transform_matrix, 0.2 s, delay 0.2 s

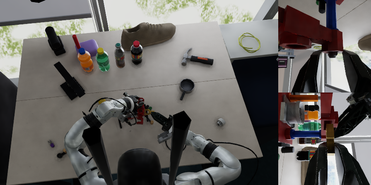R 305 -67 155, 64 77 4, -3 -2 100, 10. L 363 -16 175, 45 -57 -69, 79 61 1, 27. Camera -27 12 1047, 44 -3 -90, -8 -100 -1
right matrix: -0.768 -0.030 0.640 0.305 0.640 -0.022 0.768 -0.067 -0.009 0.999 0.037 0.155; gripper: 0.010
left matrix: -0.418 0.792 0.446 0.363 0.550 0.611 -0.569 -0.016 -0.723 0.008 -0.691 0.175; gripper: 0.027

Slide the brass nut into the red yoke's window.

right matrix: -0.770 -0.022 0.638 0.303 0.639 -0.022 0.769 -0.065 -0.003 1.000 0.031 0.153; gripper: 0.000
left matrix: -0.418 0.791 0.446 0.363 0.549 0.611 -0.570 -0.016 -0.724 0.007 -0.690 0.175; gripper: 0.000
